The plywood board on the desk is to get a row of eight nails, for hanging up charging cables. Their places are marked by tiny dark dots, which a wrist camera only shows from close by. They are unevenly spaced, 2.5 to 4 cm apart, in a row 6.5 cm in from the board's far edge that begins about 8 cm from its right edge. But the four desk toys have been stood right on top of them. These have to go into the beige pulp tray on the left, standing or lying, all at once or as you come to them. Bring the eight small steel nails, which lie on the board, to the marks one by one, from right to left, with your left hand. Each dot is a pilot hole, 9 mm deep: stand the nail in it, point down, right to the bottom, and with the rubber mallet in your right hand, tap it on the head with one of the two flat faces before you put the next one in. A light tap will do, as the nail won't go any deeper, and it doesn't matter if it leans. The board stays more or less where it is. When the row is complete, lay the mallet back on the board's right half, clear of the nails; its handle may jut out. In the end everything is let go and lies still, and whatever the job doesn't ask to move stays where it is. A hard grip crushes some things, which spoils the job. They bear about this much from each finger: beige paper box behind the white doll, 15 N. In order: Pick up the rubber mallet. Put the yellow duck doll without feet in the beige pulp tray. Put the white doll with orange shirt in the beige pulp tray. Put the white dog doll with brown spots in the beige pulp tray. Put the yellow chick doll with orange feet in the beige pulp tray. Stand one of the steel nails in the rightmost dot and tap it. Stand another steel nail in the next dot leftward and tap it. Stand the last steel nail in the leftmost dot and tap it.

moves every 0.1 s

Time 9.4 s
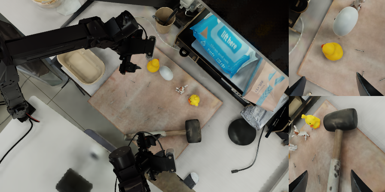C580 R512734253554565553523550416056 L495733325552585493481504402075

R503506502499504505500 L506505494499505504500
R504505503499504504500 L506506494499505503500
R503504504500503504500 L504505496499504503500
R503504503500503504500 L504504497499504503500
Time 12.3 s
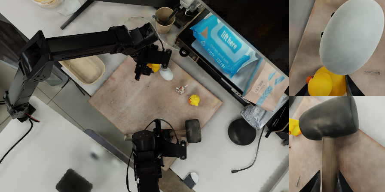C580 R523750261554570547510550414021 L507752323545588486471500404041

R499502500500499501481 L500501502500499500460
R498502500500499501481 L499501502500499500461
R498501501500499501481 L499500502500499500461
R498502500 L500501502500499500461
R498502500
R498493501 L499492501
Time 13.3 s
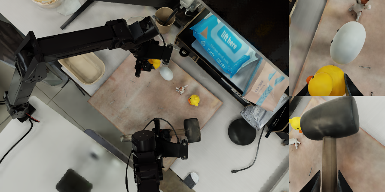C580 R520740261549573548511549414021 L507740323546588487472501404039

R505481501502502496490 L498487498
R506493499500503496490 L497501498
R506492501502503496490 L498501499
R506491503503503496490
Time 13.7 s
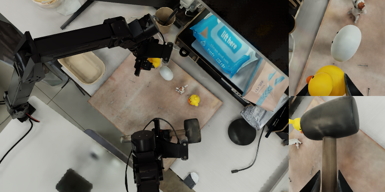C580 R520739260549574546511547412020 L507738323546588487472500404039

R506490504504503496490
R506490504503502497490
R504493503502501498490
R502496502
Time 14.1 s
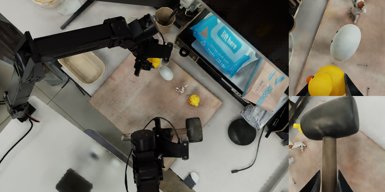C580 R521737261551572547511549414020 L506738323545588487472500404039

hold
hold
hold
hold
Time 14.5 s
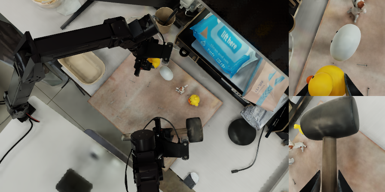C580 R522737261552571547511549414020 L506738323545588487472500404039

R503496499499497497490 L486497501501502500490
R507492498497495494490 L471495503501505500490
R509490498496493492490 L464490506501506500490
R509492498495492491490 L463491506500507499490
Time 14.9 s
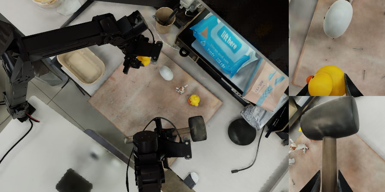C580 R524734261554569549520545413020 L496737325543589486468501405039

R509493498494490491490 L463497501499509499490
R509495498494490490490 L462500499499511499490
R505499498495493493490 L475499499499508498490
R505499498495493494490 L475499499499508498490
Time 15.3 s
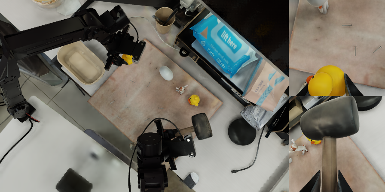C580 R527732261556566550533537413020 L483737325541589481459500409039

R507498498495491493490 L470500499499509498490
R508497498495490492490 L463500501500510499490
R504499500496492495490 L475499500500507499490
R503499501497491495490 L475499498499508499490
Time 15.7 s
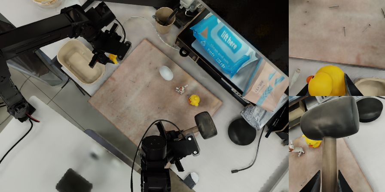C580 R531730260558563551544528415020 L471738326539590478450501413039

R504499501496490494490 L469500498498509498490
R506498501495489493490 L461501499498510499490
R503499502497491495490 L474500498499508499490
R502500502497491495490 L474500497499508499490
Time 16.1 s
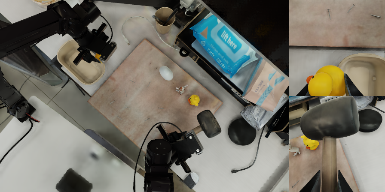C580 R534729259560560553555518418020 L459739327537589475442500418039

R504499502496489495490 L469500498499509498490
R506498502496488494490 L461501499498509499490
R502498503498491495490 L474500497498507499490
R501499503497490495490 L476506496498508499490
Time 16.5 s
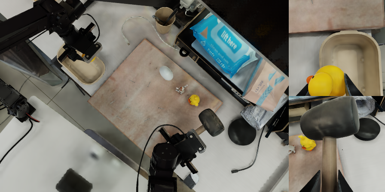C580 R537728258560559555562509422020 L448739328534590472437500423039

R504498503497489494490 L472511497499509498490
R507497503496488493490 L465515499499510499490
R502498504498490496490 L479508498499507499490
R503497504498488494490 L487516497499509499490
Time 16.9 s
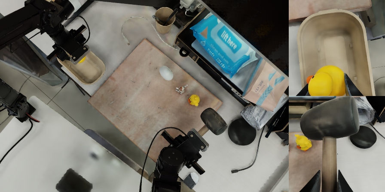C580 R541727257560557557571496430020 L438744328532589468428501430039

R507497504496485491490 L488527497499512500490
R511495504494482488490 L490530497499513500490
R511494505494481487490 L496524498500512500490
R510494505494480487490 L499513498499507499490
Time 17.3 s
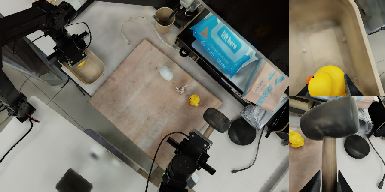C580 R547727255558554561579478443020 L435754328527589464419500441039

R509494505494479487490 L499505497499503500490
R509494506495479486490 L499501497499501500514
R509494507495479486490 L499501497499501500514
R509494507495479486490 L499501497499501500511
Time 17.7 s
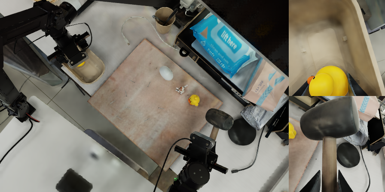C580 R554726254555552565583458463020 L436754328527589463418501442049

R509494507495478486490 L498502497
R508495507495478486490 L496494499
R508494508496478487490 L495485500499499501500
R506493509497479488490 L494471501
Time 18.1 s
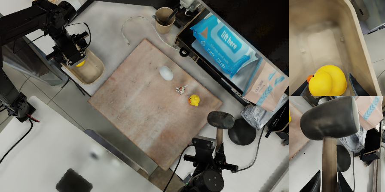C580 R560728252551552569580441486020 L435751328526589463418500442051

R505491509498481489490 L497462503
R502490510500482490490 L497463502
R498491510502487494490 L497477499
R501492510501484492490 L498489498
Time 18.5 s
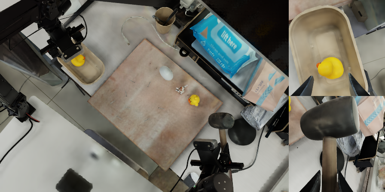C580 R563728252547552572574433500020 L434741329526589463419500442052

R506492509499481489490 L500495499
R508491507497479487490 L501496500
R505490508498479488490 L501496500
R500491509499482491490 L501496500
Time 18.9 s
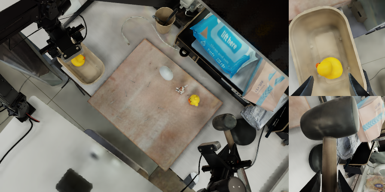C580 R569727251544551574563424515020 L434741329526589462419499442052

R496492509501485495490 L501497500
R495490509502487497490 L501497500
R495489508502488498490 L501498500
R495489508502488498490
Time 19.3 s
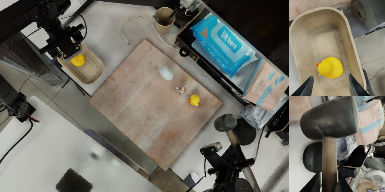C580 R572725251541551575554420525020 L434740329526589463419500442052

R495490508502488498490
R493491508503489499490
R491492508504490501490
R490494509505492502490
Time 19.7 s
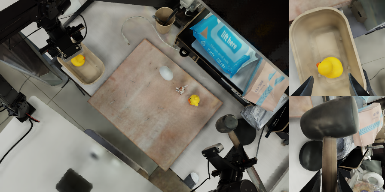C580 R573724251540552576550419529020 L434740329526589463419500442052

R489495509505492503490
R490495509505493503490
R489495509505493503490
R491495508504494502490
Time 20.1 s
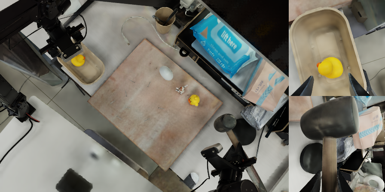C580 R572724252537551578551419529020 L434740329526589463419500442052

R494496506503496501490
R497497503502497501490
R498498502
R498499502
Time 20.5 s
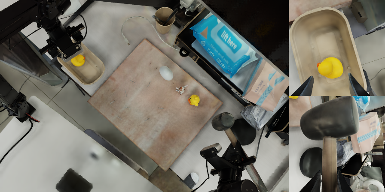C580 R571723253534550580551419529020 L434740329527589463419500442052

hold
hold
L511489497500498500533
L521479495500496500533
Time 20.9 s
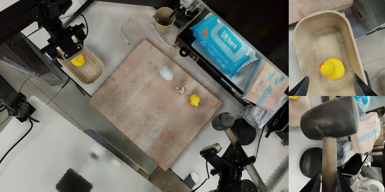C580 R571723253533550580551419529020 L435739329526589463419500442065

L531480493499494499519
L534487493499492500500
L536492493499491500500
L537494495499491500500
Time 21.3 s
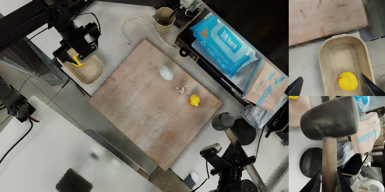C580 R571723253533550580551419529020 L449731325530589465424501435083

L537495496499491500500
L538495496500491500500
L539494496500491500500
L539494496500491500500
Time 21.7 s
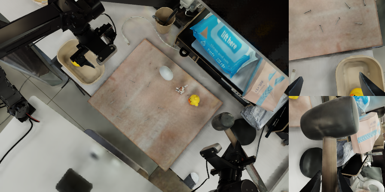C580 R571723253533550580551419529020 L462729323533589467429501430083

L538495497500491500500
L538496497500491501500
L538496498501491501500
L537496498501491501500
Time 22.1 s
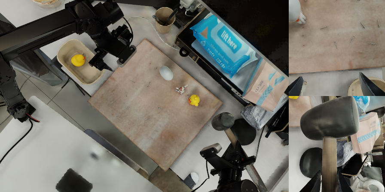C580 R571723253533550580551419529020 L479726320536588470436499423083

L537495499501491500500
L538495499501491500500
L538495498502491500500
L538497498502491500500
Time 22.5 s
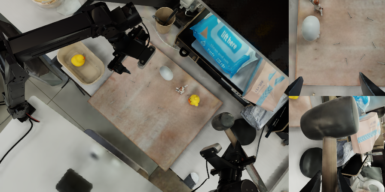C580 R571723253533550580551419529020 L491724318539588473443499418083

L537498498501491500500
L532499500501492500500
L524499501502494501500
L518503501502495501500
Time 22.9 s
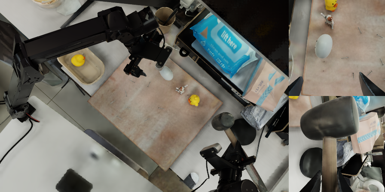C580 R571723253533550580551419529020 L504722316541588476450499413083

L515507501501495501500
L514508501501496500500
L513506502502497499500
L512504503503497499500
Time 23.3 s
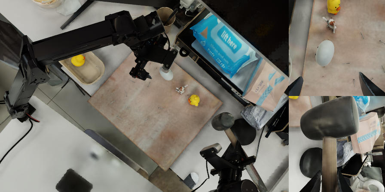C580 R571723253533550580551419529020 L508725315540589476453498412083

L511504503503497499500
L511505503502498499500
L511505503502498499500
L510504504502498499500
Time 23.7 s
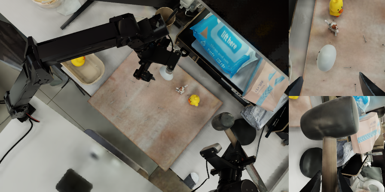C580 R571723253533550580551419529020 L510726314540589477454498411083

L507502504502498499500
L505501505503498499500
L504501505503499499500
L504501505502499498500
